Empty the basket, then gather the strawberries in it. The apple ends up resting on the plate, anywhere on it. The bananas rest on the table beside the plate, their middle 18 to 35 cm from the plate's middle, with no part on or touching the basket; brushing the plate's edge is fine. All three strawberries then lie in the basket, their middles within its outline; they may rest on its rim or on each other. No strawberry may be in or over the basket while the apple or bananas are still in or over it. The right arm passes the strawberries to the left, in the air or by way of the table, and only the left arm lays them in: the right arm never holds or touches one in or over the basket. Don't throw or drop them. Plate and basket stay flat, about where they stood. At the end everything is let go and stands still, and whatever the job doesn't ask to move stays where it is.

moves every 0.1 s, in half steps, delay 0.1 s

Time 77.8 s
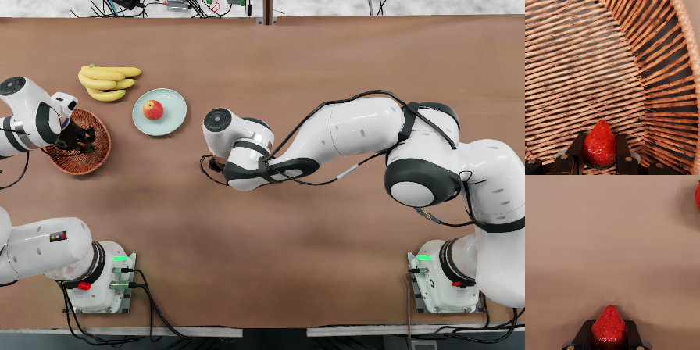C569 R470754346500600500600500501030e573634312 L342752368500600500591500541028e363594301

L502500493
L502500493
L502500496
hold
hold
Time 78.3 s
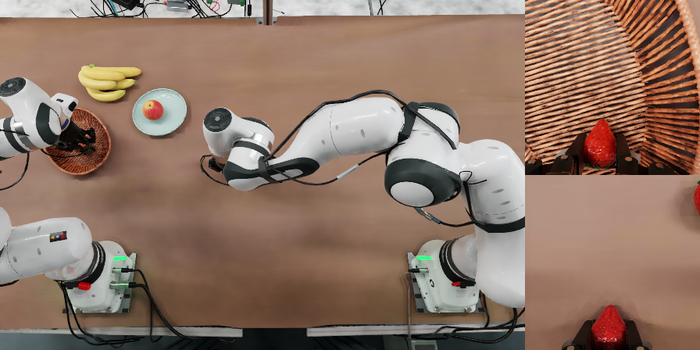C569 R470754346500600500600500501030e573634312 L342752368501600500591500541028e363594301

hold
hold
R501498499500500500540 L500500500500498500532
R501498499500500500540 L500498500500498500532
R501496499500500500540 L500496500500498500532
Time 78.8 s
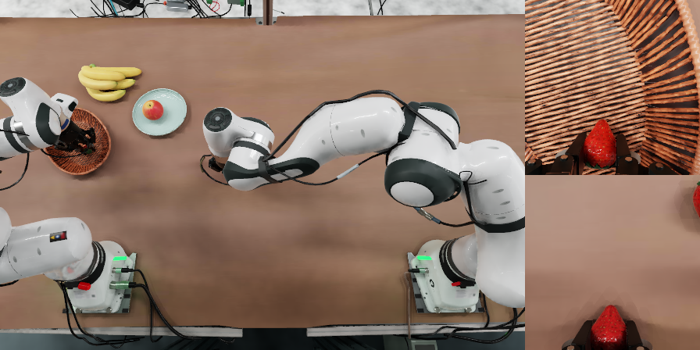C569 R470754347500600500600500501034e573634312 L342752368501600500591499541032e363594300

R503496497500500500540 L500492500500498500522
R503482497500500500538 L501472501500498500509
R503470497500500500524 L503452500
R507452496499500499512 L525440501501500501500
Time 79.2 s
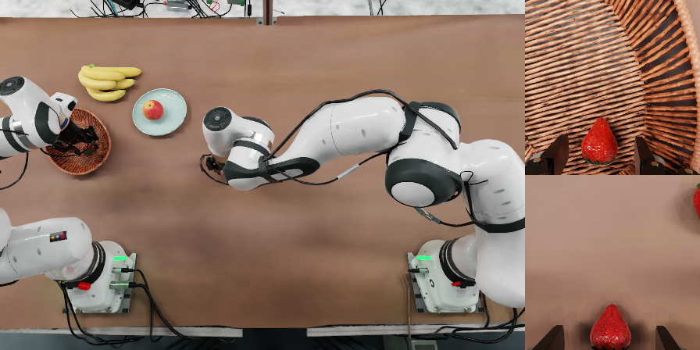C569 R470753347499600501600501501083e573634311 L342750367501600499591499541060e364593299

R513440497 L547438504501502501500
R527438495 L572454503501504501500
R542442493 L588472502500504503500
R557452492 L592488501500506503500
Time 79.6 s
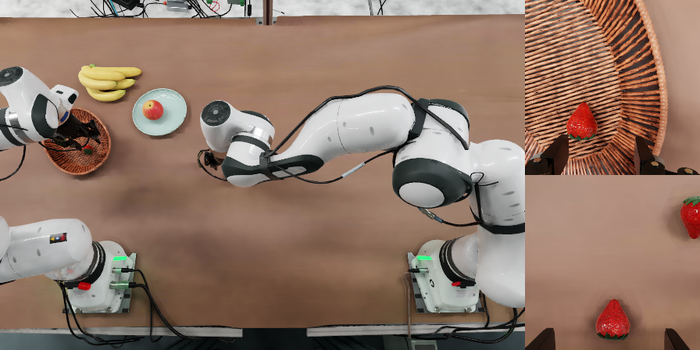C569 R470744348499600503600501502090e575629310 L350742368501600500592499539059e367591291

R567460491494502500500 L592498501500506503500
R573466491493502498500 L589502504
R570468488493502501500 L588502505500504503500
R567472486491500502500 L587502508501504501500
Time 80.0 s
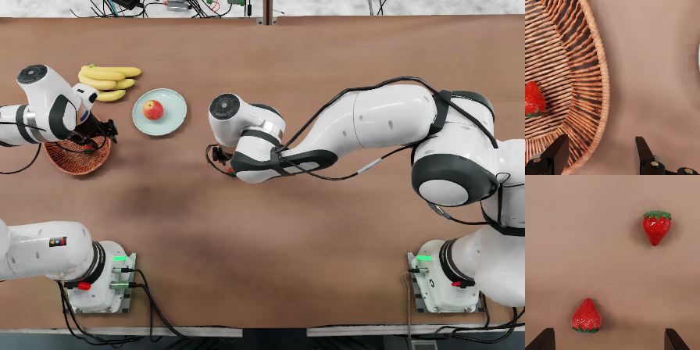C569 R478739349502600504600498501090e580622309 L363741368501600499593499536059e370590289

R565474485491500505500 L587500508501506501500
R565476485491500505500 L589500509501506501500
R566478487491502505500 L592500510
R566478487493502504500 L591500512501504501500
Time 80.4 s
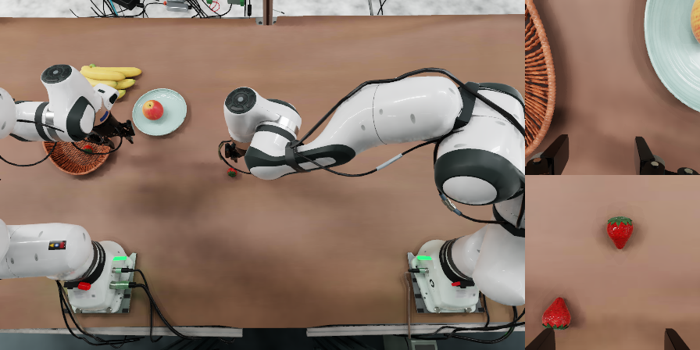C569 R489735351502600503600498502090e587614307 L378741368501600499595500531059e373590289

R565478485494502505500 L594500515501504501500
R563478487494500505500 L594500521501504501500
R562478485493500507500 L595502523501504501500
R563480487493500507500 L596504524500506500500
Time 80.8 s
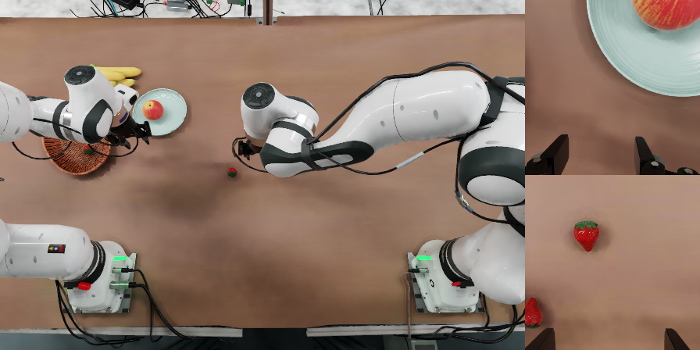C569 R499732351503600503600497502090e593608305 L393740368501600500596500528059e376590288

R564480488494502505500 L596508524499506501500
R563482489494502505500 L598514526499506501500
R562482488494502505500 L599516527499506501500
R560482489495500507500 L599520527499506501500
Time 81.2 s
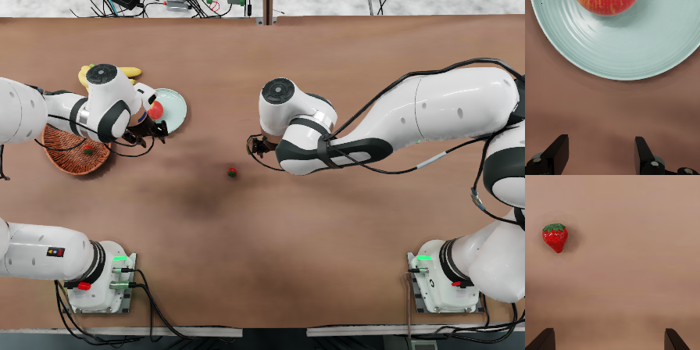C569 R509730352503600503600497501090e599603302 L407739368501600501597499524059e378590289

R560480489495500507500 L599520527499506501500
R560480489495502507500 L600520529497506503500
R560480489495502507500 L600518529497506503500
R560482492497502505500 L603518529499506501500
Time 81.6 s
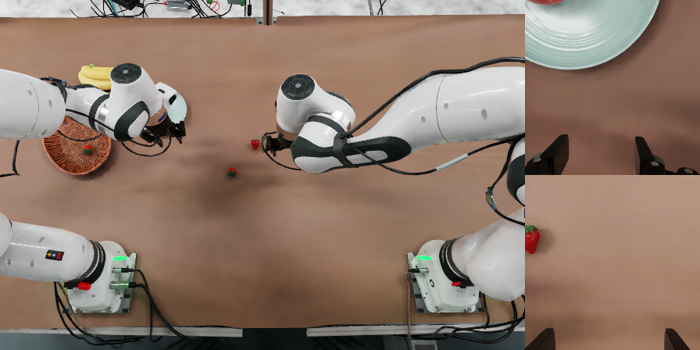C569 R518728353503600502600497502090e604599299 L419739368501600501598499520059e381591292

R558482493497500505500 L603520529499506501500
R558484493497500505500 L603520529499506501500
R558484493497500505500 L603522529499506501500
R558482496497502505500 L604522530499506501500
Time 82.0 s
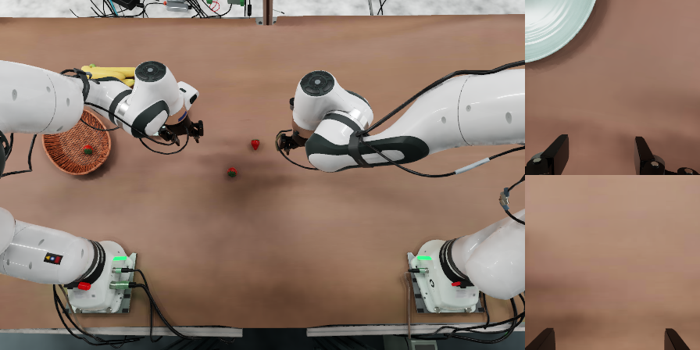C569 R530726353503600501600497502090e610596295 L435739369501600500599499516059e384594297

R558482496498502507500 L604522530499506501500
R558482499498502507500 L604522530500506503500
R561482499498502507500 L606522529500506503500
R561484499500502506500 L606524529500506503500
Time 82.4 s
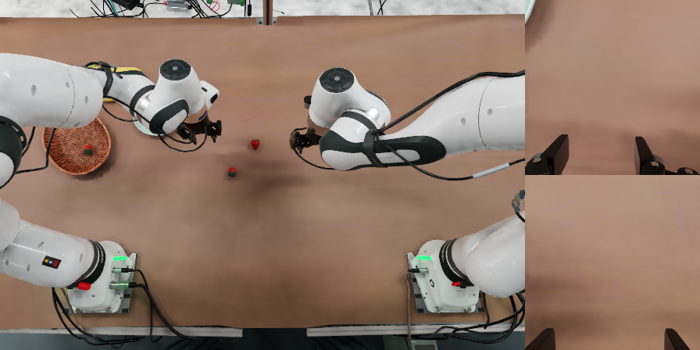C569 R539725354503600501600497502090e615593290 L449738370501600500599499512059e388596302

R559484501500502506500 L606524529499506501500
R559484501500500506500 L604526530499506501500
R558484502498500507500 L606526532500506503500
R559482503498502507500 L606528532
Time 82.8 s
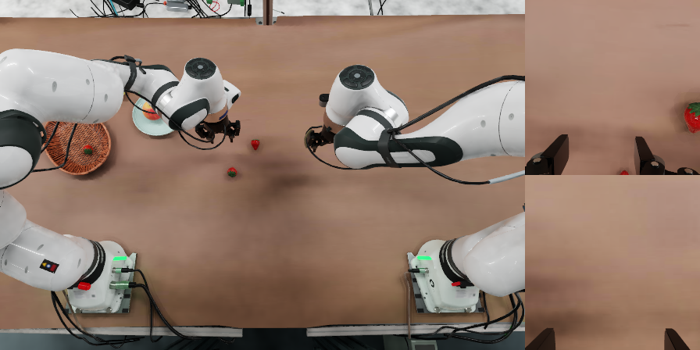C569 R550724354503600501600497502090e620591285 L464738370501600500600499507059e393600307

R555482505500502506500 L602528533500504503500
R538484501500502506500 L579528532
R528486499500502506500 L566530532501502501500
R520488498500500506500 L556532533
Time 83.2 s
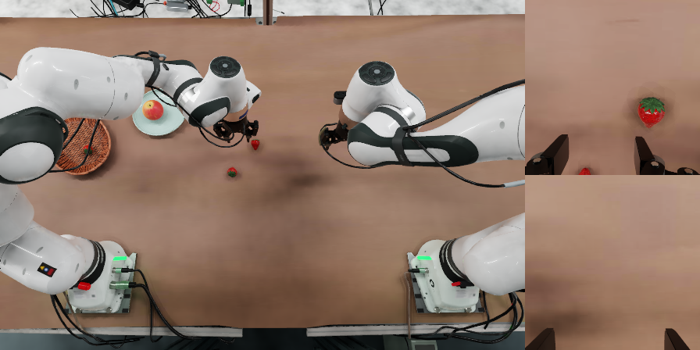C569 R559723355503600500600497501090e623590281 L477738370501600499600499503059e399604311

R518490500500500506500 L549532531501500501500
R517490501500500506500 L545530530
R511490501500502506500 L538530528
R507490502501502507500 L532532527
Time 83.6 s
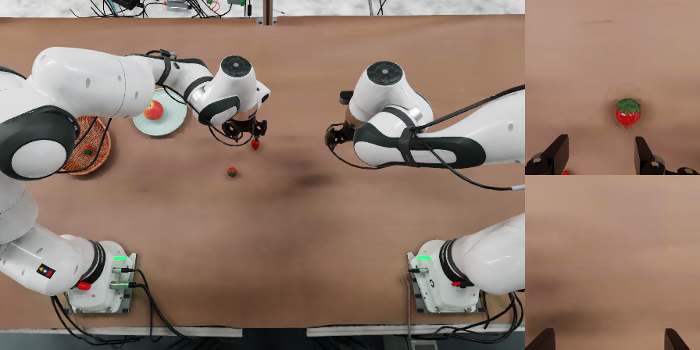C569 R563722355503600501600497502090e625590279 L483739371502600499600498501059e401607313

R504490502500502508500 L528534529503498503500
R504490502498502507500 L527534527
R505490503500502506500 L525536528
R505490503 L525536528
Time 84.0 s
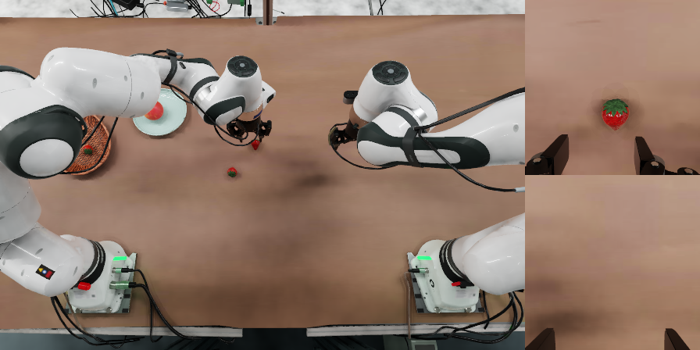C569 R565722355503600500600497501090e626589278 L486739371502600499600498501059e403608315

R501490501 L520534528
R499490501 L514532528
R496490501500500506500 L508530527
R494492502500500506500 L505530527
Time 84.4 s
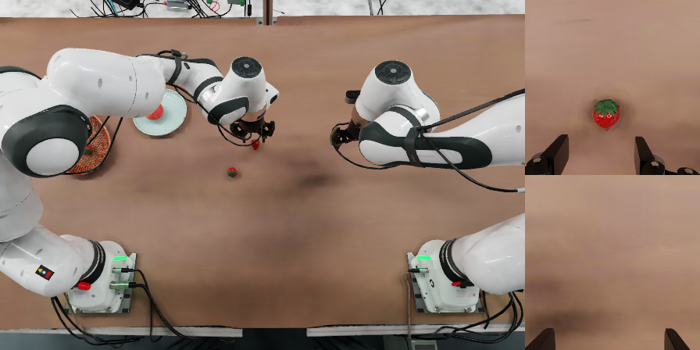C569 R566722355502600501600498501090e626589277 L489740371502600499600498501059e404610316

R494492502 L504528523
R496496501 L503522516
L502514509
L503504503
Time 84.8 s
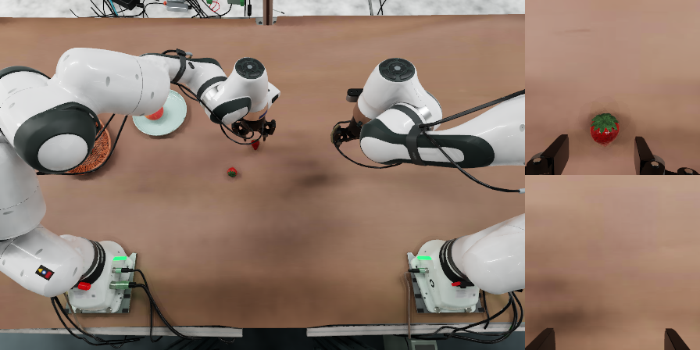C569 R566721355500600500600500501090e627589276 L489744375500600500600500502059e406613318

L500496500
L497492497
L496492496
L495492497
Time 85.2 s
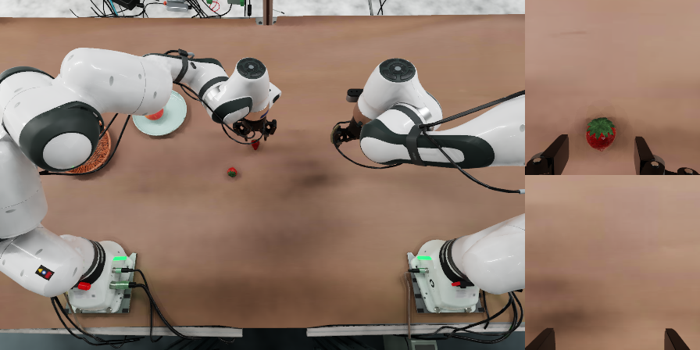C569 R565721355500600500600500501090e627589276 L490745375501600500600499502059e406614319

L495494497
L495494497
L495494497
L495494497
